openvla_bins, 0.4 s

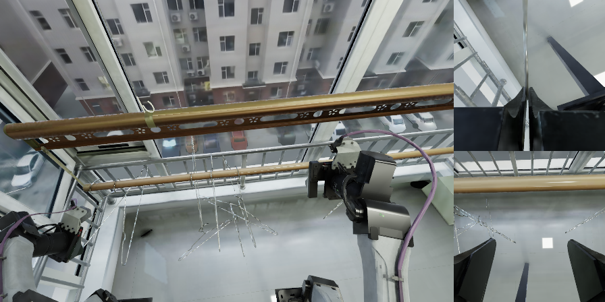R 283 88 628, -5 -28 96, 100 -8 3, 87. L -483 325 701, 18 28 94, 93 27 -26, 2. Camera 859, -3 -63 -78

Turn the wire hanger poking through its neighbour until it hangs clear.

128 128 128 128 128 128 255 147 132 132 135 113 105 0
